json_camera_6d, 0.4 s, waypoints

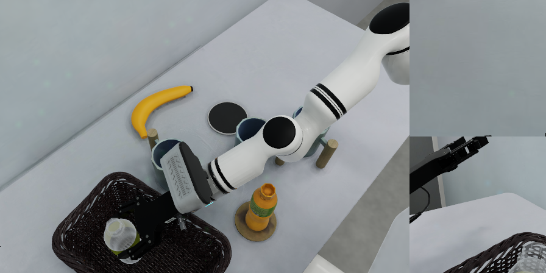R -143 172 596, -81 52 26, -34 -79 51, 61. L -302 210 420, -75 -66 -3, 63 -73 29, 62. Camera 709, 0 -54 -84
{"right": {"position": [-0.143, 0.172, 0.596], "rotation": [-0.471, -0.322, -0.821, -0.344, -0.790, 0.507], "gripper": 0.061}, "left": {"position": [-0.302, 0.210, 0.420], "rotation": [0.208, -0.200, -0.957, 0.625, -0.726, 0.287], "gripper": 0.062}}

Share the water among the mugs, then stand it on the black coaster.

{"right": {"position": [-0.143, 0.174, 0.596], "rotation": [-0.471, -0.325, -0.820, -0.345, -0.788, 0.510], "gripper": 0.021}, "left": {"position": [-0.302, 0.210, 0.420], "rotation": [0.208, -0.200, -0.957, 0.625, -0.726, 0.287], "gripper": 0.062}}
